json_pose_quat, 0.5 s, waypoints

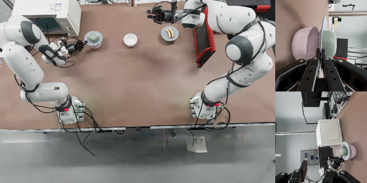R 530 -106 356, 32 93 -17, -5 -16 -99, 36. L 517 409 85, 59 -77 -24, 15 -19 97, 4. Camera -267 -14 1202, 29 0 -96, -3 -100 -1
{"right": {"position": [0.530, -0.106, 0.356], "rotation": [0.634, -0.755, 0.126, -0.108], "gripper": 0.036}, "left": {"position": [0.517, 0.409, 0.085], "rotation": [0.582, 0.746, 0.254, 0.199], "gripper": 0.004}}

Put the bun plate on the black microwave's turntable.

{"right": {"rotation": [0.635, -0.755, 0.126, -0.107]}, "left": {"position": [0.507, 0.410, 0.133], "rotation": [0.603, 0.732, 0.244, 0.201], "gripper": 0.000}}
